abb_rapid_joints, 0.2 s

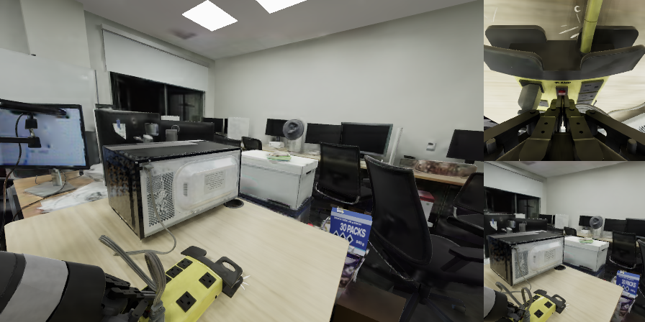R joints -265 -78 152 -167 -45 93, 334 -270 68, 70 4 -71, -5 100 1, 1. Camera 223 -531 376, 80 56 -22, 59 -81 6
MoveAbsJ [-264.7,-77.9,152.5,-166.7,-45.2,93.4], vmax, fine, tool0;
g_MoveTo 1.2;

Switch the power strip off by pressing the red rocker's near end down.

MoveAbsJ [-265.1,-77.1,152.5,-167.4,-45.2,93.0], vmax, fine, tool0;
g_MoveTo 0.0;
